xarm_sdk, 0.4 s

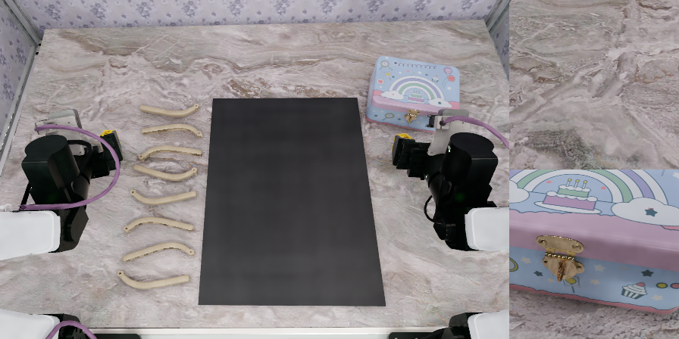R 375 -320 67, 88 -11 -46, -10 -99 5, 76. L 375 351 81, 87 25 -42, 25 -97 -7, 93. Camera 1 -1 704, 44 2 -90, 0 -100 -2
right.set_servo_cartesian([374.6, -319.8, 67.1, 173.7, -62.6, 0.1])
right.set_gripper_position(695)
left.set_servo_cartesian([374.9, 351.5, 81.5, -171.0, -65.0, 6.2])
left.set_gripper_position(850)

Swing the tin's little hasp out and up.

right.set_servo_cartesian([390.5, -306.9, 61.5, 176.4, -70.1, -8.6])
right.set_gripper_position(386)
